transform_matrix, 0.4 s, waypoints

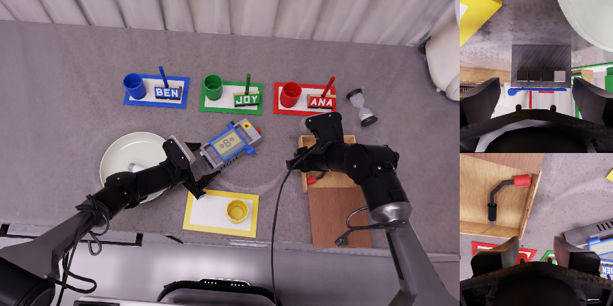R 407 -204 106, 38 21 -90, -33 94 8, 49. L 396 44 54, 52 -68 -52, 79 61 -2, 85. Camera 152 -26 762, 35 1 -94, 5 -100 1
right matrix: -0.863 -0.330 0.382 0.407 -0.268 0.941 0.207 -0.204 -0.428 0.076 -0.901 0.106; gripper: 0.049
left matrix: -0.328 0.789 0.520 0.396 0.398 0.614 -0.681 0.044 -0.857 -0.017 -0.515 0.054; gripper: 0.085

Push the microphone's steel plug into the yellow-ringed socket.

right matrix: -0.967 -0.111 0.231 0.428 -0.102 0.993 0.054 -0.267 -0.235 0.028 -0.972 0.075; gripper: 0.041
left matrix: -0.322 0.783 0.532 0.387 0.398 0.622 -0.675 0.063 -0.859 -0.006 -0.512 0.079; gripper: 0.086
